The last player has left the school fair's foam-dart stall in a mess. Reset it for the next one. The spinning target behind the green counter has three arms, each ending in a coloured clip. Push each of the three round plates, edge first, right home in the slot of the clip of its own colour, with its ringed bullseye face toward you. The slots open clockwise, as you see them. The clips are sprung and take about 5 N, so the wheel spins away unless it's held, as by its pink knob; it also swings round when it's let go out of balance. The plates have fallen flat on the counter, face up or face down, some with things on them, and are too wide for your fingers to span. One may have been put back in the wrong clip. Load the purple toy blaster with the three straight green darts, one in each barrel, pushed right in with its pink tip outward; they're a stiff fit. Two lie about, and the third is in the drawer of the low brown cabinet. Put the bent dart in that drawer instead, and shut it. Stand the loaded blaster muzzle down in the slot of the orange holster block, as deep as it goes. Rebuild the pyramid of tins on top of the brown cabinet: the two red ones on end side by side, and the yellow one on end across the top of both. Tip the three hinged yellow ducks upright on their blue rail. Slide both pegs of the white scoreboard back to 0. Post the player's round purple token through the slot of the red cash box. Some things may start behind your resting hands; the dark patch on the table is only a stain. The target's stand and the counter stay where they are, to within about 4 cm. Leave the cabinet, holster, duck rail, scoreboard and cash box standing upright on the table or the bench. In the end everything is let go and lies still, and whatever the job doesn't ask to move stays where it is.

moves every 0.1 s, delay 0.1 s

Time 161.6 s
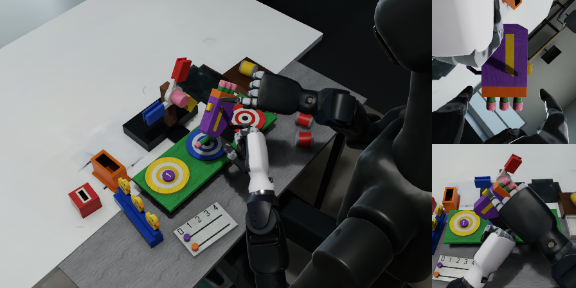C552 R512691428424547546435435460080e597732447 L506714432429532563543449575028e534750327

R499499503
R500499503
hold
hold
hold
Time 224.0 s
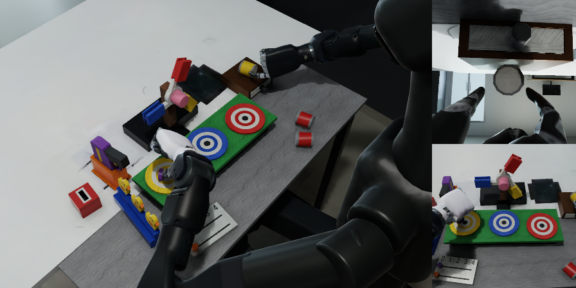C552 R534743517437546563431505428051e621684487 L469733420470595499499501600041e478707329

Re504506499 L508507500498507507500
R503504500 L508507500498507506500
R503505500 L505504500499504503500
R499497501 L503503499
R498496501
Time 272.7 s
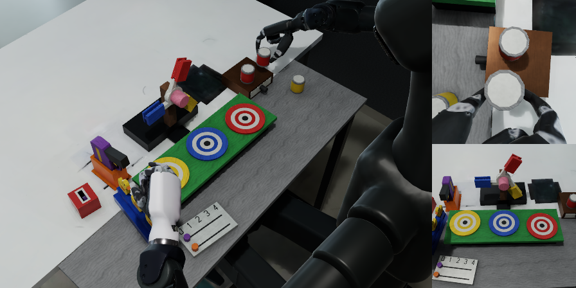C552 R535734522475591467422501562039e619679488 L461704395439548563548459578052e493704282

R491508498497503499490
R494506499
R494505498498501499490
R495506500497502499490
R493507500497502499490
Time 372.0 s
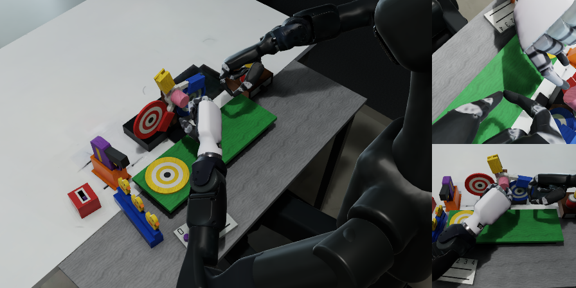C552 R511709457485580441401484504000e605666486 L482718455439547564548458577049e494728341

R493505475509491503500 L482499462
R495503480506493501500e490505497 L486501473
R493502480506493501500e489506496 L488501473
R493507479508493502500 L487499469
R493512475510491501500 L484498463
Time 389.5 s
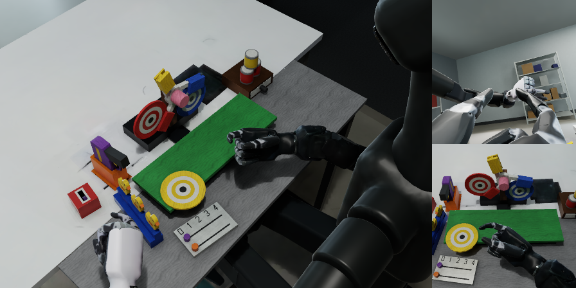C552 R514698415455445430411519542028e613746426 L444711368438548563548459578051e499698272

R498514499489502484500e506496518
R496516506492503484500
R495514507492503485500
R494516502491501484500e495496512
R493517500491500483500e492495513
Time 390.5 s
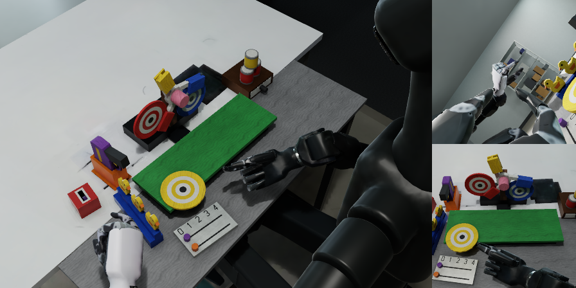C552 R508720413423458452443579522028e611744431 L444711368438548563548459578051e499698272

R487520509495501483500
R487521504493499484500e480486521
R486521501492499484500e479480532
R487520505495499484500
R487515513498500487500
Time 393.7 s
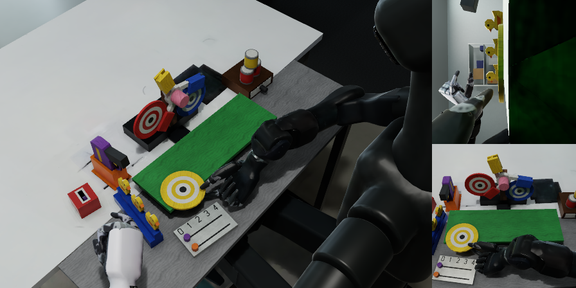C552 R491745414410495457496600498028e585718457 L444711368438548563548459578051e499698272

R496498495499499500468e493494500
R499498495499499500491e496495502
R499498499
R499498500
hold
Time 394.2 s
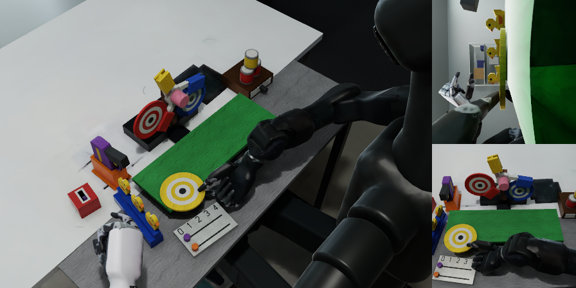C552 R489744413410495456496600497004e583716457 L444711368438548563548459578051e499698272

R500486499
R500471500
R499454499
R499446500
R499464499e489473513
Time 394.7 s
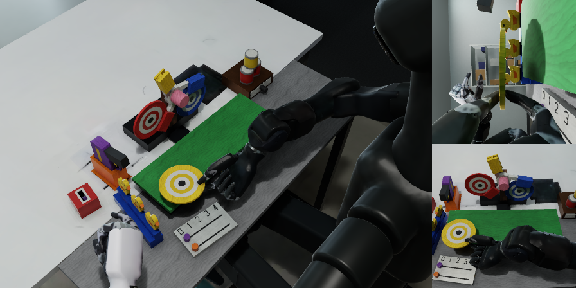C552 R489733413410495457497600496004e581712459 L444711368438548563548459578051e499698272

R499483499502499502500e494482509
R499495502
R499497502
R500499501
hold
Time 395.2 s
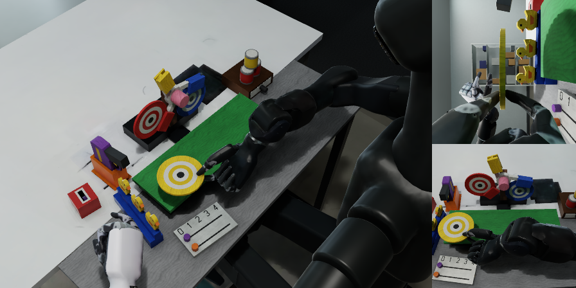C552 R489727413410495456496600497004e579705462 L444711368438548563548459578051e499698272

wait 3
R501489510506497503500
R503479521512494505500
R502479523511495505500
R501477528513496506500e504461524
R503476529515495506500e506455525
R501475526512496505500
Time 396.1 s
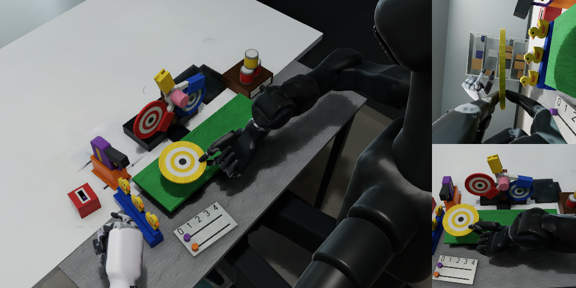C552 R490720419415497448489599512004e580696468 L444711368438548563548459578051e499698273

R498473526511497506500 L505501514
R501480523511496505500 L511502528
R502480523512495506500e508465515 L517500538
R501486518508498504500e506468511 L513497527
R500482520509498504500 L512497526
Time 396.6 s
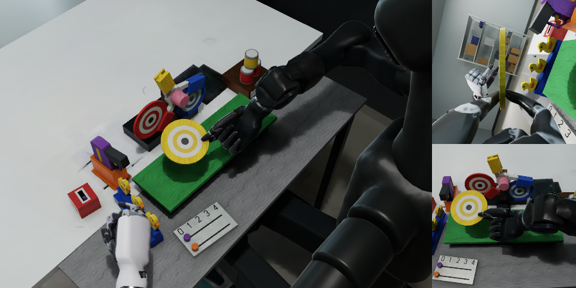C552 R491712429419500441480594527004e583683475 L447713377438548562547460579051e498702276

R500479520510496506500 L513500531
R501481524512495506500 L518500538
R501489518508498503500 L513498527
R501490519508498503500e507479506 L512497527
R502489520510496504500e509477506 L513499532
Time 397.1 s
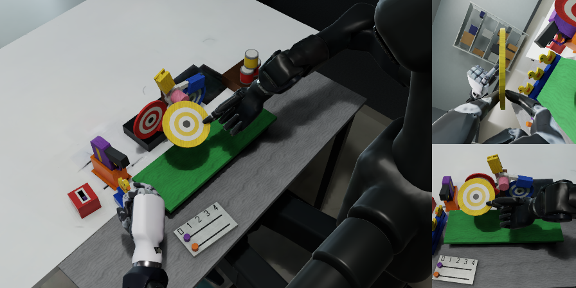C552 R492704435422502437472589537004e586674479 L452714388439548562547459578051e497708282

R501483525512496506500 L518499539
R498484520508498505500 L513497527
R500489519508498504500 L512497527
R502490519510496504500 L513499531
R503489523511496504500 L518499539
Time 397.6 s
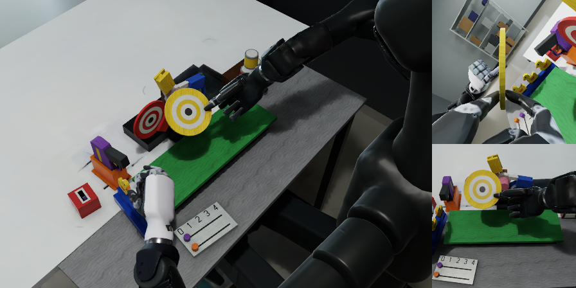C552 R492699442428507431462579548004e590667481 L457715402437548561546460579051e494715291

R501492519507498503500e507481503 L514498527
R501492519508498504500e506479502 L512497527
R500487520511497505500 L513499531
R499481524512496507500 L517499538
R500488518507498504500 L513498527
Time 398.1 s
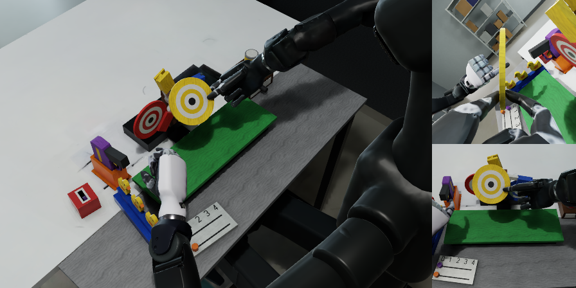C552 R494696449432513428454568556004e594660482 L463716416438548561546460579051e493721303

R502493518507498503500e505482500 L513497527
R502495519510496503500e505480499 L513500531
R500486524512496506500 L517500538
R497482517507498506500 L512499527
R501491517507498504500 L511498527
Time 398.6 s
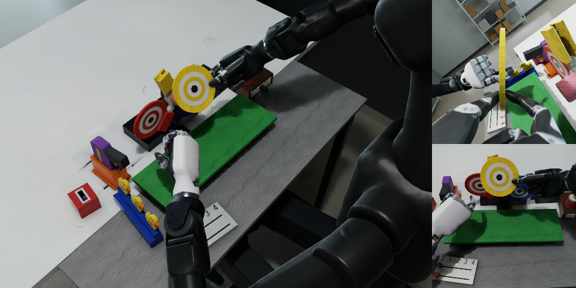C552 R495693457436520426446557562004e596654483 L470717429438548563547459578051e493726316

R502495519510496504500e504485498 L512500531
R502494524511497504500e504482498 L516501538
R499488517508499504500 L513499527
R497483518510496507500 L510498523
R501491525514493508500 L509499524
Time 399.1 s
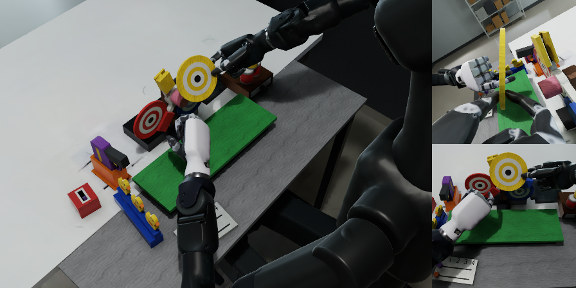C552 R496691464440527425439545565004e598649483 L475718442439548563547458578051e495730329

R502495535516494508500 L511500529
R503499538516495507500e506499502 L515500531
R504502537516495507500e504503502 L511499529
R503502535517494508500 L509498526
R499502527512496506500 L507499524
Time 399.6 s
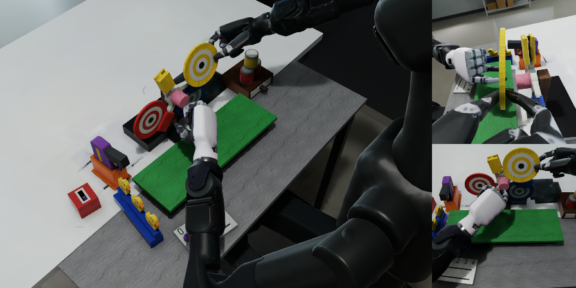C552 R498690476446541426425517564004e600649483 L479719453439548563547459578051e497731340

R497505522507499503500 L506499523
R495506516505499502500 L500498520
R493506512505498502500 L495496516
R490506508503498501500 L491496512
R489506504 L491496510
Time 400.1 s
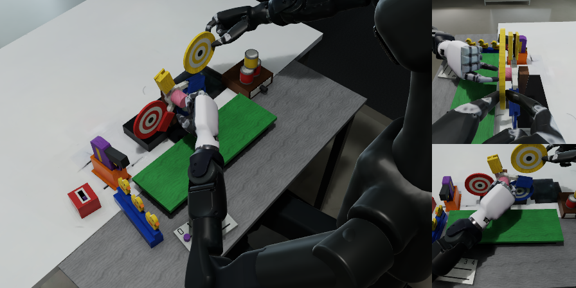C552 R496689485446546430422504562004e599652483 L479720462438549562547459579051e498730348

R488506501 L491496510
R488506499 L491495509
R491505499 L494495507
R493505497 L497495504
R494505495 L500496503
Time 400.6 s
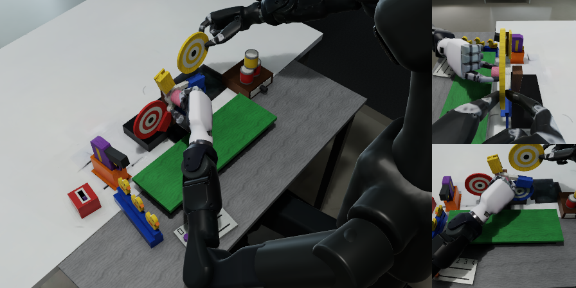C552 R492690486447547430422504562004e595654482 L476720465438548562547460579051e497729351

R493505495 L500496502
R493506494 L500496502
R494505496 L500497501
R496504498 L500497501
R498503500 L500497501
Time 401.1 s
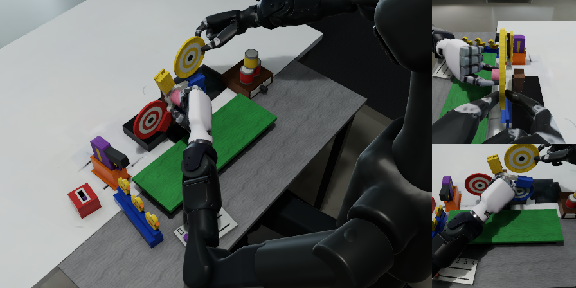C552 R490692484448547429421504561004e592655481 L476720465438548562547460579051e497728352

R499502501 L500498501500500499460
R499501501 L500499500500500499460
L500500500500500500477
L500501500500500500480
L500501500500500500479
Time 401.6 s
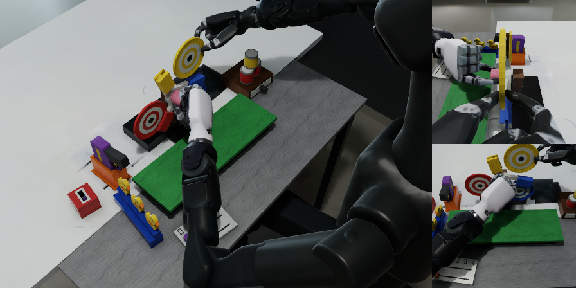C552 R490692484447547429421504561004e592655481 L476719466439548563548459578037e497728352

L500501500500500500479
hold
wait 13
R499499499500501500500
R499497497500502500500
R500496495500502501500
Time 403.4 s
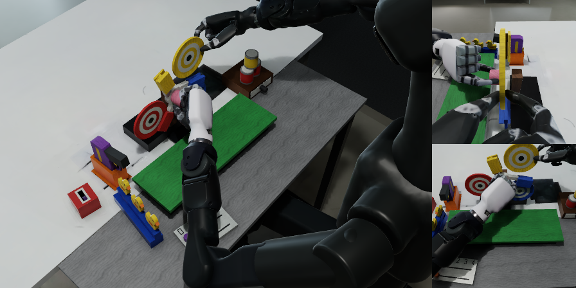C552 R489692484446547430422503562004e592655481 L476719466439548563547459578037e497728352

R500495495501503501500
R498495497
R497497497
R496499497
R496500496
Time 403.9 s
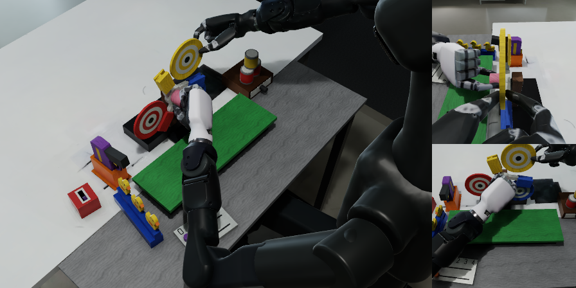C552 R488691482444547432424503565004e592654481 L476719466439548563547459578037e497728352

R496501495
R496501495
R495501495
R495501495
R494502491
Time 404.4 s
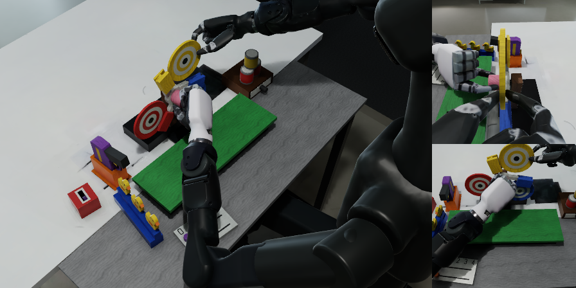C552 R487692481443547432424502565004e591655481 L476719466439548563547459578037e497728352

R494503488
R495503486
R495503485
R494503484
R493504481
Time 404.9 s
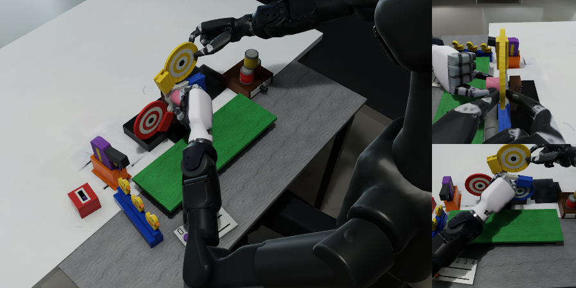C552 R485692479442547434426502567004e590655480 L476719466439548563547458578037e497728352

R492505478499497499500
R492505476499496499500
R491505475499496499500
R491505475499496500500
R493503478499497500500
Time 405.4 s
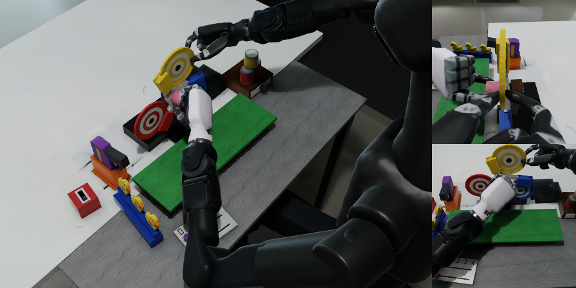C552 R483694476441547434426502567004e588655479 L476719466439548563547458578037e497728352

R493505476499497499500
R494505476499496499500
R495504476499495499500
R497504480498495499500
R498504483498495499500e497506499
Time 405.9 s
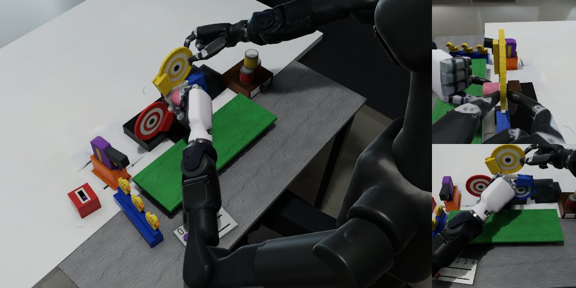C552 R482694476440548436428501569004e587655479 L476719466439548563547458578037e497728352

R498504485498495499500
R499503488498495499500
R500502490498495499500
R500501493499496500500
R500501493499496500500
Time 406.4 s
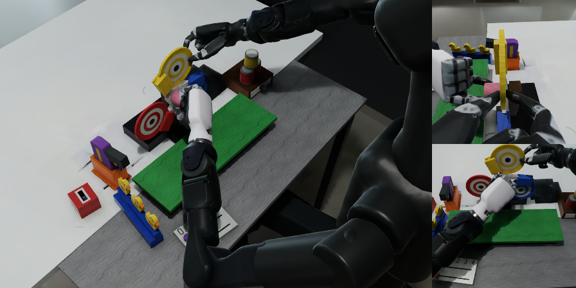C552 R482693476441547434426502568004e587656479 L476719466439548563547458578037e497728352

R500501492500497500500
R500501492
R500501493
R499501493
R499501493
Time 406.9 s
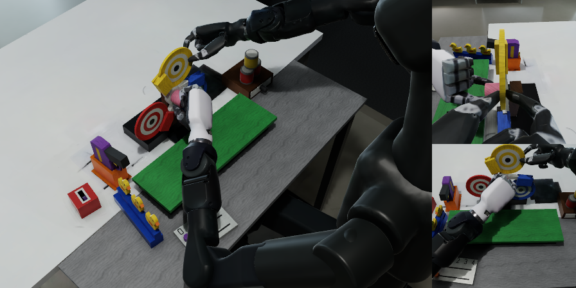C552 R482693476442547434426502567004e587656479 L476719466439548563547458578037e497728352

R500502493
R500501493
R500501494
R500501494
R500502494
R500501495
R500501495
R500501495
R500501495
R500501495
R499501496
R499501496
R500501495
R500501495
R500502496
R501500499499499500528
R502498502499499500528
R501499503499499500517
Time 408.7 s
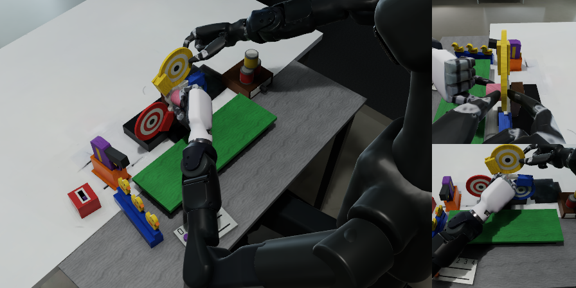C552 R482693474444547432424503564013e587656479 L476719466439548563547458578037e497728352

R501498513501503500505
R509495523502504500500
R515492531502504500500
R518490534501504500500
R513490533502506501500
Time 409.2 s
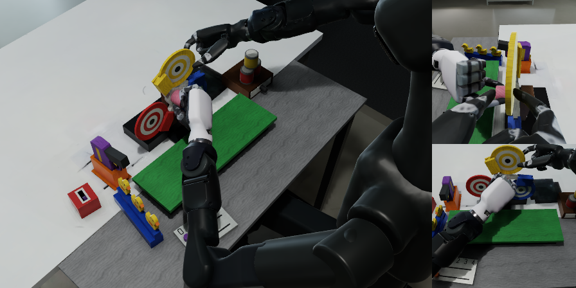C552 R485693473448546428421505561021e588656480 L476719466439548563547458578037e497728352

R511491531502506501500
R511491528502505501500
R511492527502505501500
R510493527502505501500
R509493525502505501500
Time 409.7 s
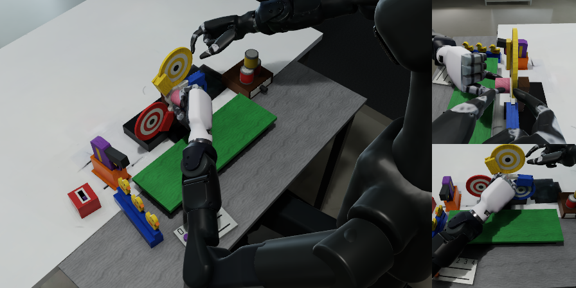C552 R489691478447546429421504562022e593655481 L476719466439548563547458578037e497728352

R508493524502505501500
R508494524501505501500
R508494524501504501500
R507494523502505501500
R505495522502505500500
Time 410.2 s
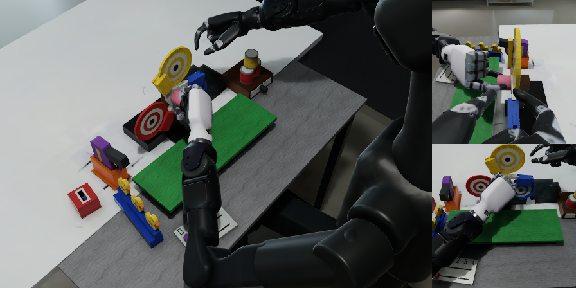C552 R491689480447545428421504561022e595654482 L476719466439548563547458578037e497728352

R504496520502505500500
R502497518502505501500
R502497518502505501500
R503497518502505500500
R503498515501504500500
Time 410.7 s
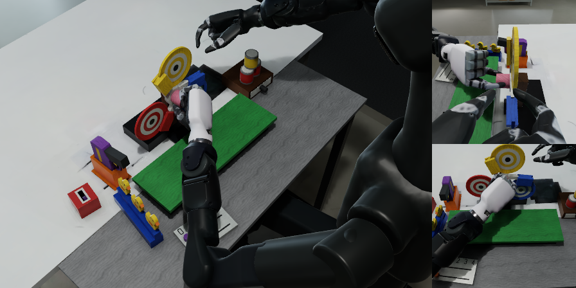C552 R492689482446546429422504562022e595654482 L476719466439548563547458578037e497728352

R501497509
R500498504
hold
hold
hold
R514499505 L500500500500500500526
